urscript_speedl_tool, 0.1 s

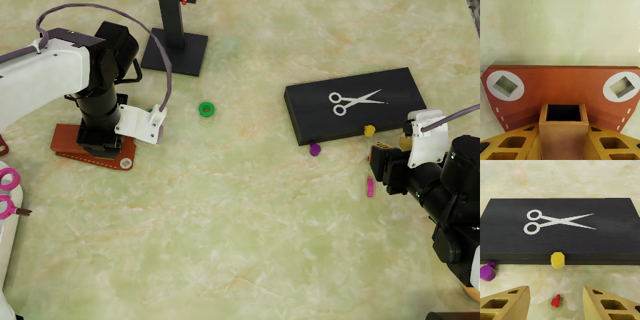R 276 618 318, -18 52 84, 98 0 21, 38. L -211 689 352, -10 99 0, -5 -1 -100, 26. Camera 707, 3 91 42, 100 -4 0

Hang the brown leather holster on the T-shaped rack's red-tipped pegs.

speedl(in_tool([0.000, 0.000, 0.000, 0.00, 0.00, 0.00]), a=5) # right
rq_move(149) # right
speedl(in_tool([-0.013, -0.001, -0.131, 0.04, 0.00, 0.04]), a=5) # left
rq_move(255) # left
